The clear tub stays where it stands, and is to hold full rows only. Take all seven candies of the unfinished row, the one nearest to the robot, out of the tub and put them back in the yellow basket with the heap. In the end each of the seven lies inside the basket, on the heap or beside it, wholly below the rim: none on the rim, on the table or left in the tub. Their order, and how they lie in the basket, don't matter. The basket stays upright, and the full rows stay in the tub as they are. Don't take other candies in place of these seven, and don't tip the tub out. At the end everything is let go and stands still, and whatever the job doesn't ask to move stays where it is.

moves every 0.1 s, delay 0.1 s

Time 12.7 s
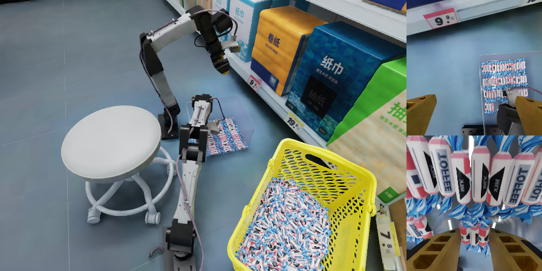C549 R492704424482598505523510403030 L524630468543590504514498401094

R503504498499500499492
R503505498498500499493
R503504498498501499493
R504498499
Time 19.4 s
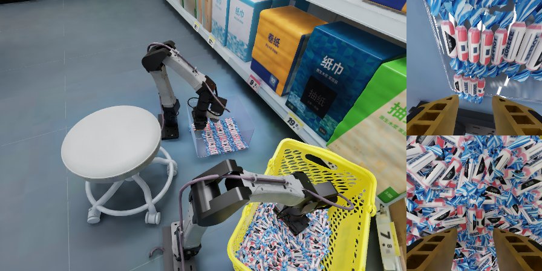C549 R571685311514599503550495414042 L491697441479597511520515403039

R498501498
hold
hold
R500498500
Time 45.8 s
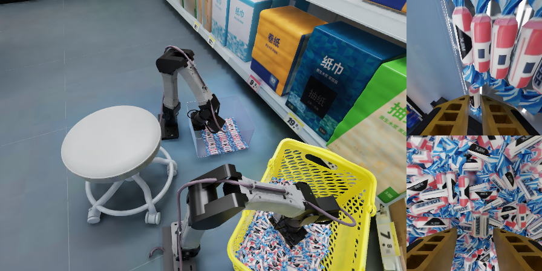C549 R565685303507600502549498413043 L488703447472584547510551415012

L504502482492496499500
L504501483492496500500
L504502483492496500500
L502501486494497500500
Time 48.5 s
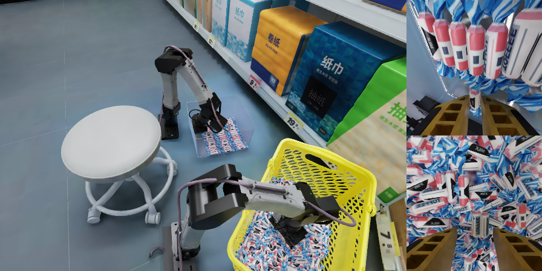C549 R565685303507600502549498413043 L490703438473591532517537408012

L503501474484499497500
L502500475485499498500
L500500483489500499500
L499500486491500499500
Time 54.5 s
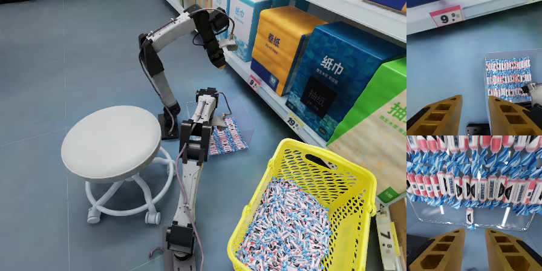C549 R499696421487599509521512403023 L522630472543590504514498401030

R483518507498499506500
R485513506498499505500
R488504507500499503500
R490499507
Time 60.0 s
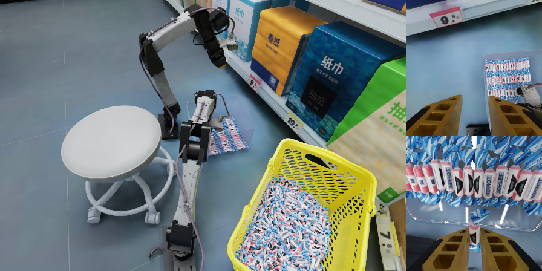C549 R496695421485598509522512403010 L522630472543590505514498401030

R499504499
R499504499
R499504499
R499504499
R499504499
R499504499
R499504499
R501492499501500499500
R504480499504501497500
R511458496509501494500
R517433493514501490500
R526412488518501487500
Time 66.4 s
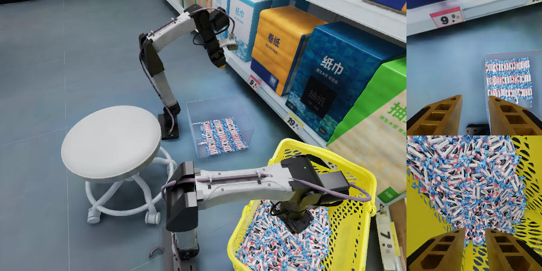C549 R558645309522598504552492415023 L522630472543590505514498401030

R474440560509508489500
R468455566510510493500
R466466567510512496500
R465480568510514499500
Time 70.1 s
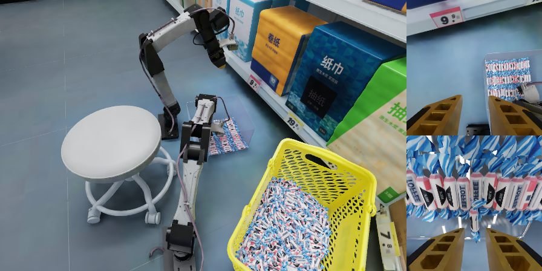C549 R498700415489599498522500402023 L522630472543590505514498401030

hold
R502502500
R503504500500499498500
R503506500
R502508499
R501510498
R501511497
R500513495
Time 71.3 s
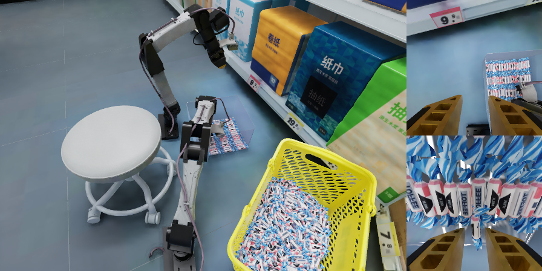C549 R499702416490599499522501402023 L522630472544590505514498401030

R500510495
R500509495499499500494
R500508496499499500494
R500506494498499500489
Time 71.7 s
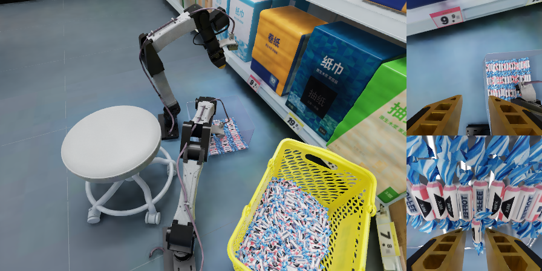C549 R499704416490600499522501402018 L522630472544590505514498401030

R500504495498499500490
R500504495498499500493
R500504495498499500494
R500504495498500500495
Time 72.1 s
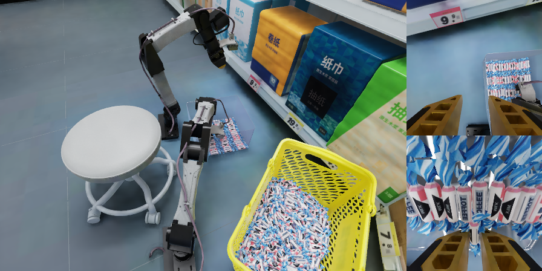C549 R499704416490600499522501402011 L522630472544590505514498401030

R500504495498500500495
R499498495498499500504
R498492496
R500479497501499500500
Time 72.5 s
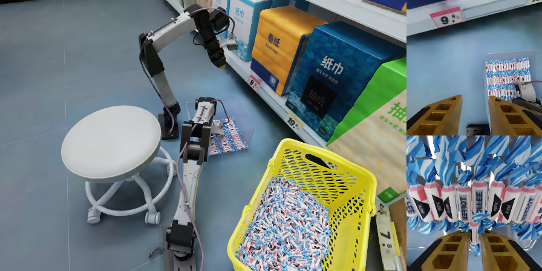C549 R499704414490599497522499402011 L522630472544590505514498401030

R501467502505500500500
R502468506506500500500
R502469507507500500500
R503469510508500500500
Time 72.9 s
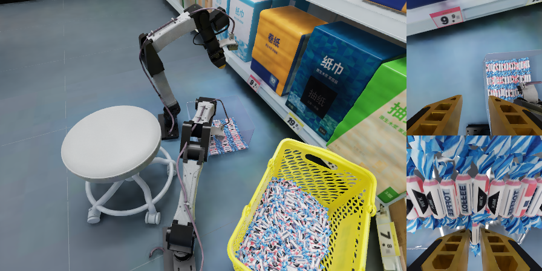C549 R498704412489599494522496403011 L522630472544590505514498401030

R502470511509500500500
R502470512509500500500
R502470511508500500500
R501474510508500500500
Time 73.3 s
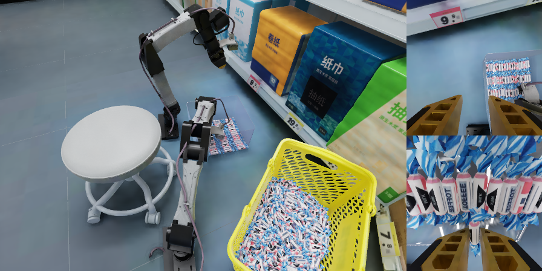C549 R499699414490599497523500403011 L522630472544590505514498401030

R500482508506500500500
R499491505503500501500
R499499502
R499503501
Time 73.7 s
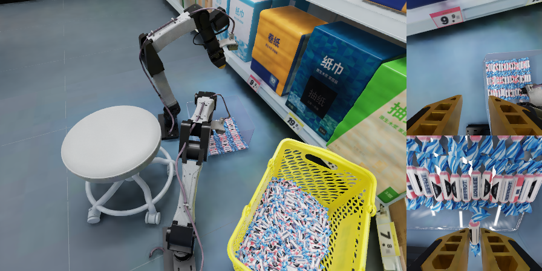C549 R499695415490599502523504403011 L522630472544590505514498401030

R500505500
R500505500
R501505500
R501505500
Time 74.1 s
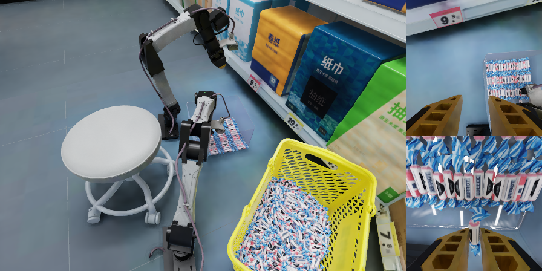C549 R498694416489599503523505403011 L522630472544590505514498401030

R500507498
R500507498
R500507497
R500507498
R500507498
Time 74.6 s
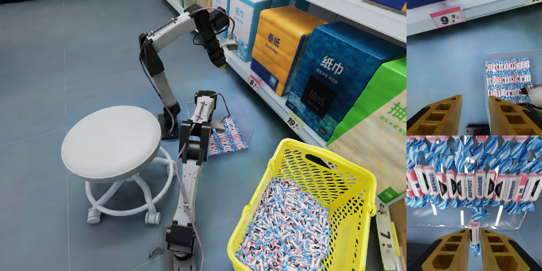C549 R498694416489599503523505403011 L522630472544590505514498401030

R500506498
R501502499
hold
hold
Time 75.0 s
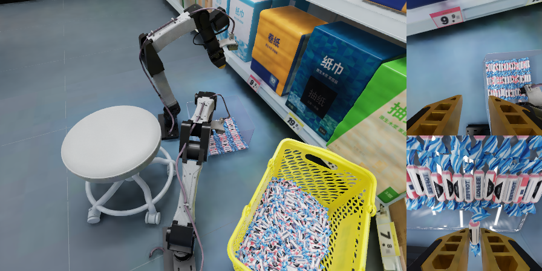C549 R498696416489599501523504403011 L522630472544590505514498401030

R503489501503500498500
R505478502506500497500
R510455499511500494500
R516431498516500491500
R524408490520500488500
R530401483521499485500
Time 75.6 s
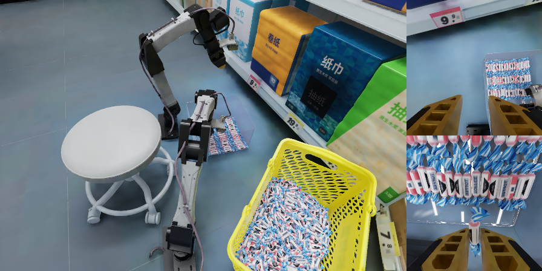C549 R502680414494599514523515404011 L522630472544590505514498401030

R535410468517499485500
R537423459512498485500
R538436449507497485500
R538443443504496485500
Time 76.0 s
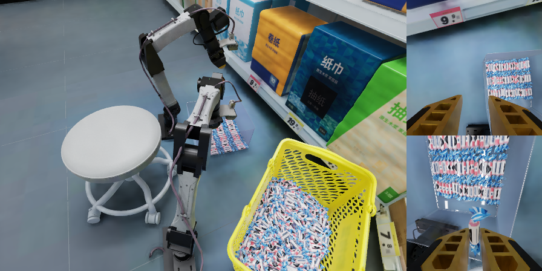C549 R512658404504596526526524407011 L522630472544590505514498401030

R537448436501495485500
R537451433499495485500
R536457429497495486500
R536462428496494486500
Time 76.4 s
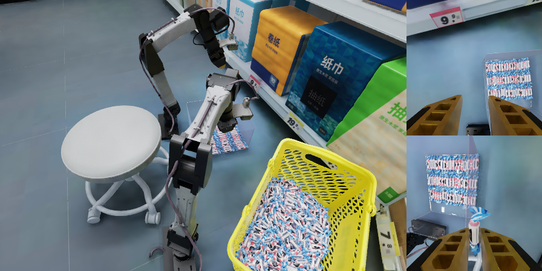C549 R524644383514596526530521407011 L522630472544590505514498401030

R535467426494494486500
R534470425492493487500
R533474424491492487500
R533478423491492488500
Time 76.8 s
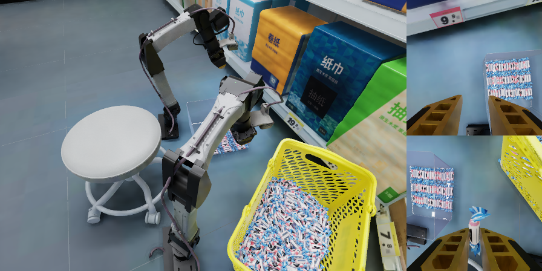C549 R536635359522596520534512406011 L522630472544590505514498401030

R532484422490491489500
R530489421489491490500
R528499423488490493500
R526507424488489495500
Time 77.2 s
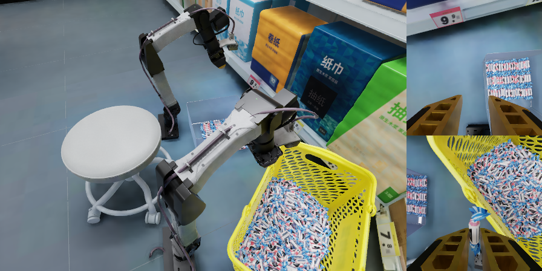C549 R550632330529595510535499406011 L522630472544590505514498401030

R524521430489488498500
R522530437490487500500
R516544447492487505500
R513553455494488507500
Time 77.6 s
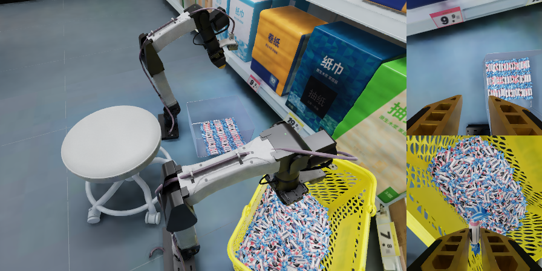C549 R559644307526597501540491409011 L522630472544590505514498401030

R508563467496489510500
R505570475497491513500
R501569485498492514500
R499564490499494513500
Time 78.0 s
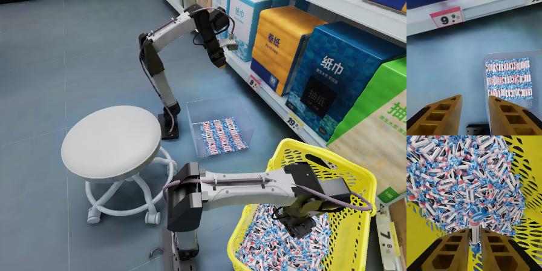C549 R563664298514599499546492411011 L522630472544590505514498401030

R497553495500496510500
R496545498500498509500
R496535499500499507500
R496528500501499505500
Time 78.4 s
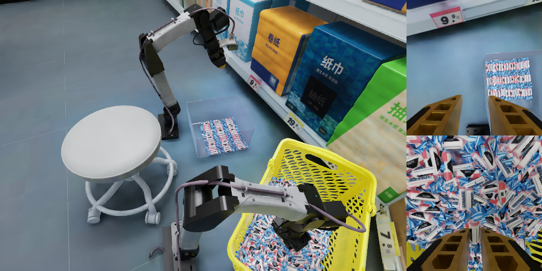C549 R563680297503600498549497413011 L522630472544590505514498401030

R496517500501499503514
R496508500501500501514
R497503501501500500509
R497503501
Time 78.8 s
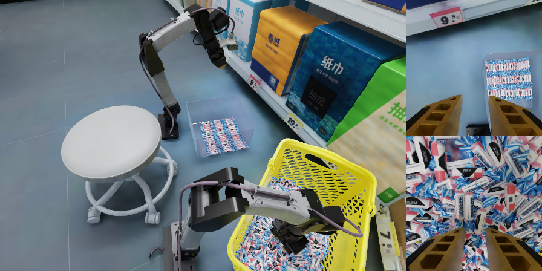C549 R562684296501600498550498413024 L522630472544590505514498401030

R497503501
R497503501
R497501501
hold
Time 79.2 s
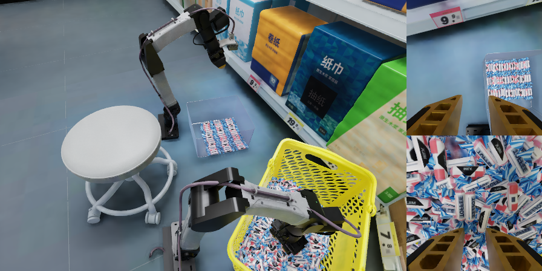C549 R562685296500600498549499413024 L522630472544590505514498401030

hold
R500498501
R500498501
R500497500
R500497500
R500497500
R500498500
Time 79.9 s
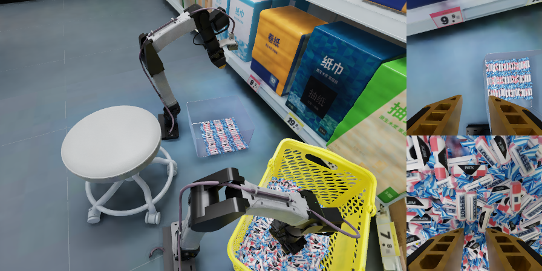C549 R562685297500600499549499413024 L522630472544590505514498401030

hold
hold
hold
hold
R501489500500500498516
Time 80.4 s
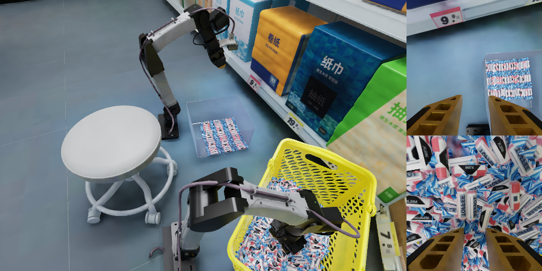C549 R561685297500600499549499413024 L522630472544590505514498401030

R501479500500500497516
R502460501500500494507
R506444501500500490500
R511432502500500486500
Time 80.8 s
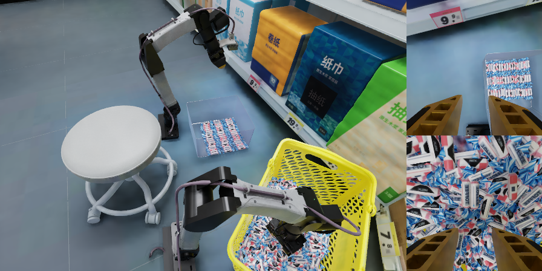C549 R560673296505600499549497413040 L522630472544590505514498401030

R511429502500500485500
R509431503500500487500
R508433502500500488500
R508436502500500488500
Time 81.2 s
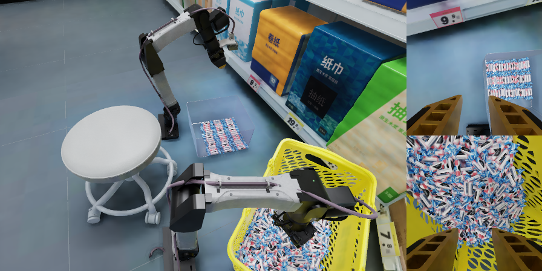C549 R561654296515599500549492413040 L522630472544590505514498401030

R508437503500500488500
R506449503500500490500
R506461503500500492500
R505480503500500496500
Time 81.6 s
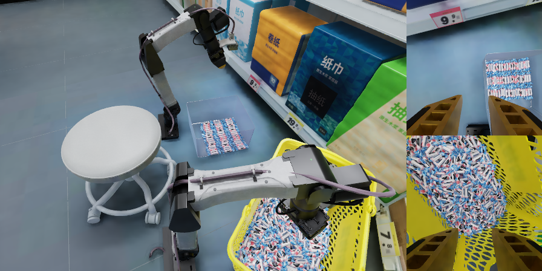C549 R562636296527596500548487413040 L522630472544590505514498401030

R505491503
R504498503
R504498503
R504499503
R504499503
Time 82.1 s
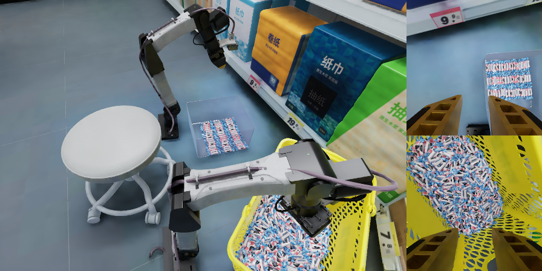C549 R562634296529596500547486413040 L522630472544590505514498401030

R504500503
R503501502
R502501500
hold
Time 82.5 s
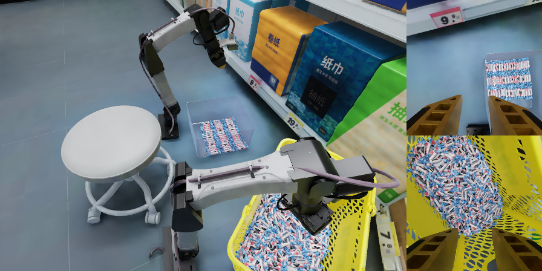C549 R563634297528596500548486413040 L522630472544590505514498401030

hold
hold
hold
hold
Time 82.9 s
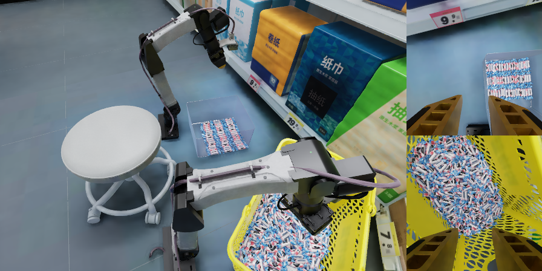C549 R563634297528596500548486413040 L522630472544590505514498401030

hold
hold
hold
hold
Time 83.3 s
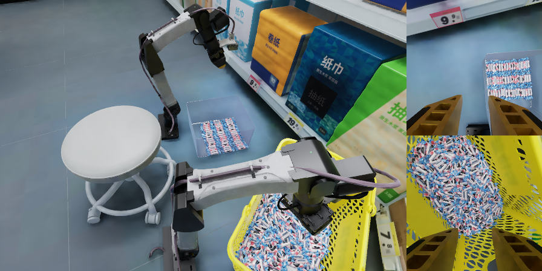C549 R563634297528596500548486413040 L522630472544590505514498401030

hold
hold
hold
hold
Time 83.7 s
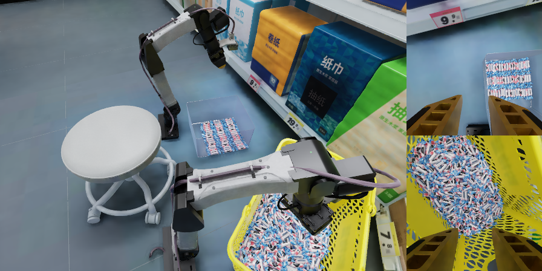C549 R563634297528596500548486413040 L522630472544590505514498401030

done
